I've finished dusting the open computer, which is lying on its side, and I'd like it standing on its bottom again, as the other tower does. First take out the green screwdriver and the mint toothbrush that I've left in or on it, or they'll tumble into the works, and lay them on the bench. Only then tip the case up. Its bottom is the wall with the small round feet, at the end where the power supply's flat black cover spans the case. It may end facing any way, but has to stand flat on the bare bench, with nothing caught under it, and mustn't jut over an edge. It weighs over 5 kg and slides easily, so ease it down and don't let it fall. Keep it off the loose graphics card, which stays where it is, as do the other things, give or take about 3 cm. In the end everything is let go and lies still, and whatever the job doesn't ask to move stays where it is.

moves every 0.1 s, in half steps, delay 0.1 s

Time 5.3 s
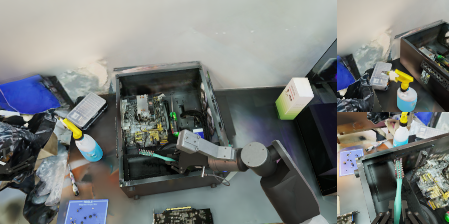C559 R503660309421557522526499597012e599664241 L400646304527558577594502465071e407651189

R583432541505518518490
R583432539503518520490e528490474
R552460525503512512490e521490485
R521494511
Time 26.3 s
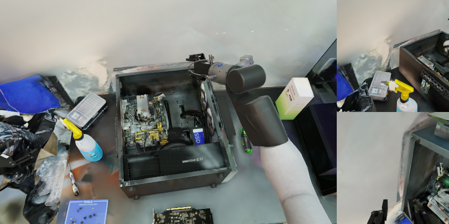C559 R518649384452557567508579439033e580648276 L403643311532547582593499464071e408654193

L535468570528502474500e512526537
L535460578530502470500e513526545
L534452586532498466500e513526551
L532446590531496460500e516524557
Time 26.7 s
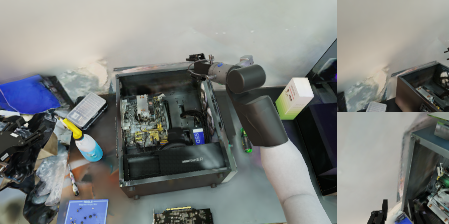C559 R518649384452557567508579439033e580648276 L409634327538520590592488463071e411659201

L530442590529494454500e516524561
L524442595527492450500e518520567
L522448597520490445500e519518571
L520458599514488439500e521514575
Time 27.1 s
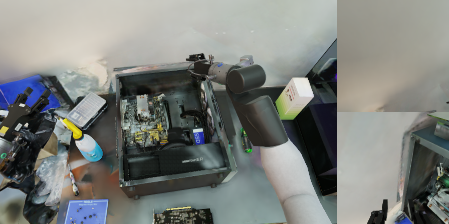C559 R518649384452557567508579439033e580648276 L413622346532488594586461465071e414663214

L522472599506490439500e521508577
L528492600498492438500e521502579
L537508602490492437500e521498579
L555530603480496439500e521492579
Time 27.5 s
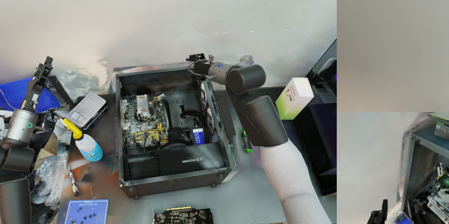C559 R518649384452557567508579439033e580648276 L416620367514477596561426473071e418663228

L570544598472500444500e521488579
L586558587467502448500e521484575
L601566574461506454500e521480571
L612572561457508461500e520476567
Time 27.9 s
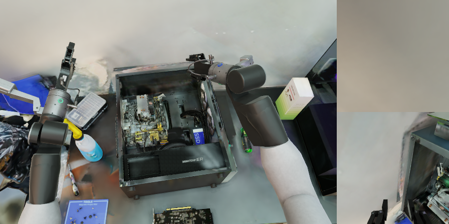C559 R518649384452557567508579439033e580648276 L431633384509498600526404496071e422661243

L615570545458510467500e520474561
L618568528458512473500e518474555
L609564515461510478500e515474547
L600556504465510484500e515476541
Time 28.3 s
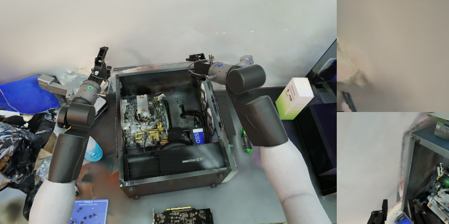C559 R518649384452557567508579439033e580648276 L453648391517526595505403526071e426656254

L586548494469510488500e512478533
L570536492473508492500e510482527
L550526493482506495500e507486520
L532512494490504497500e505492512
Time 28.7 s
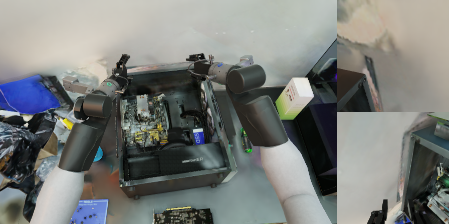C559 R518649384452557567508579439033e580648276 L467656389525542587500410543071e428653259

L512508497e502496504
L506502500
L504502500
L504502500
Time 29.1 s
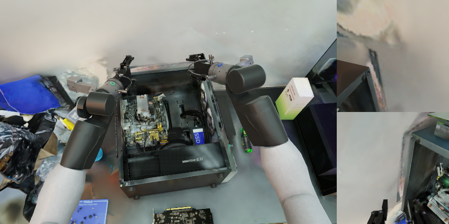C559 R518649384452557567508579439033e580648276 L468657389526544586499411545071e428652260

L504502500
L504502500
hold
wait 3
L500510502492498497460
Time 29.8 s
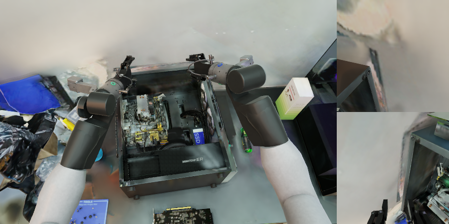C559 R518649384452557567508579439033e580648276 L468657389526544586500411546071e429651261

L498520504482498493460
L496518506482498493470
L494506506490496497489
L494508504490496497500e527500512
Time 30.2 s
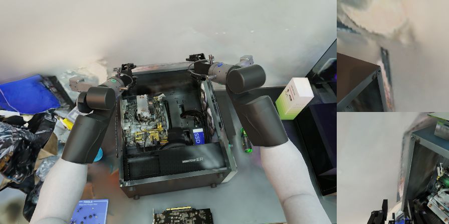C559 R518649384452557567508579439033e580648276 L469661389527553581496417555028e431650264

L494512504488498495500e529500514
L494510506488498493500
L492508507488496495500
L494504506490496495500
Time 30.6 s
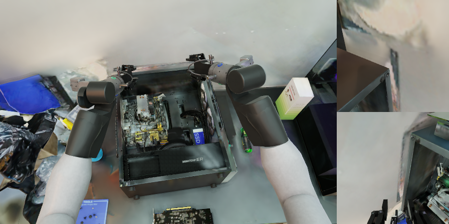C559 R518649384452557567508579439033e580648276 L469665390527560575493423563028e434649266

L494500504496498496500
L492500505496498496500e516500505
L492504505494498496500e519498509
L496504506494498496500
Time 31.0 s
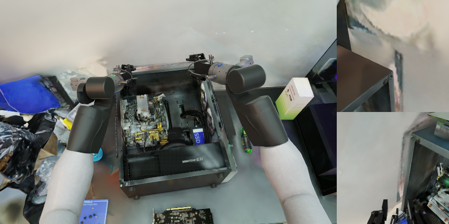C559 R518649384452557567508579439033e580648276 L468666390528563573491426567028e436647268

L494502506
L492502507496498498500
L492506507494500498500
L494504506494500496500
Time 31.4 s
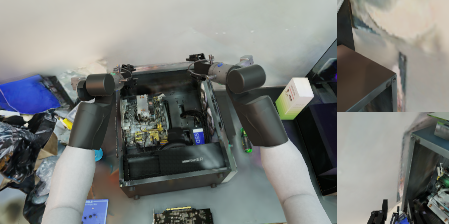C559 R518649384452557567508579439033e580648276 L468668391528566570491429570028e438646270

L496502506494498496500
L496504506
L496504506496498498500
L494506504494498498500
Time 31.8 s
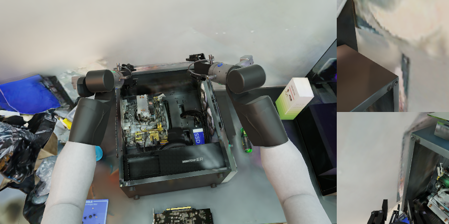C559 R518649384452557567508579439033e580648276 L468670392528568568490432573028e439644272

L496500504
L498498502
hold
hold
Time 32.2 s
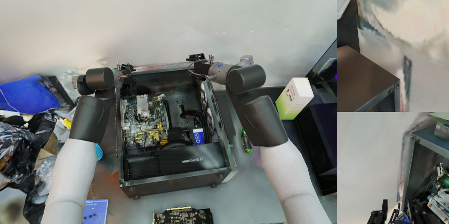C559 R518649384452557567508579439033e580648276 L467670393528569567489433574028e440643273

hold
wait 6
L498502504
L498506506
L499506508
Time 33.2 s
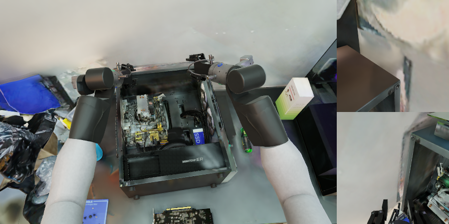C559 R518649384452557567508579439033e580648276 L467671393528569567489433574028e440642273

L499504508
L498502504
L498504504
L498506506
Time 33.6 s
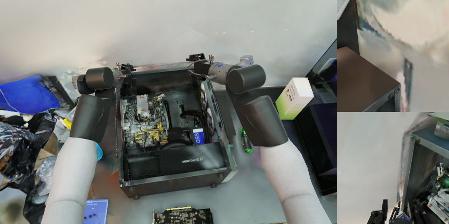C559 R518649384452557567508579439033e580648276 L467672394528569567489433574028e440642273

L499506508
L499504508
L500502506
L500504506
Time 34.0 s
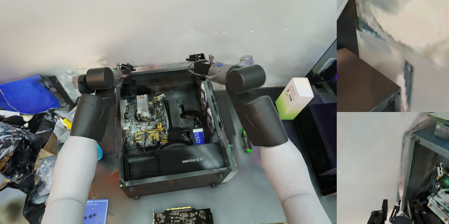C559 R518649384452557567508579439033e580648276 L467673395528569567489433574028e441641274

L500506506
L498506506
L498504506
L498504506
